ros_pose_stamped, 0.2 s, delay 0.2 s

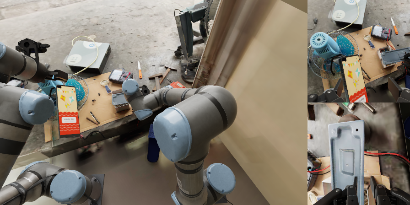R 490 79 85, 38 8 -92, -90 -18 -39, 29. L 376 361 422, 48 0 -88, -1 -100 0, 87. Camera -112 -30 938, 57 -3 -82, -5 -100 0
right_pose: {position: {x: 0.4903, y: 0.0786, z: 0.0855}, orientation: {x: -0.758, y: 0.621, z: -0.125, w: 0.155}}
right_gripper: {position: 0.0285}
left_pose: {position: {x: 0.3759, y: 0.3608, z: 0.4224}, orientation: {x: 0.969, y: -0.005, z: 0.249, w: 0.001}}
left_gripper: {position: 0.0873}

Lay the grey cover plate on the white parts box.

right_pose: {position: {x: 0.4408, y: 0.0622, z: 0.1822}, orientation: {x: -0.758, y: 0.621, z: -0.125, w: 0.155}}
right_gripper: {position: 0.0402}
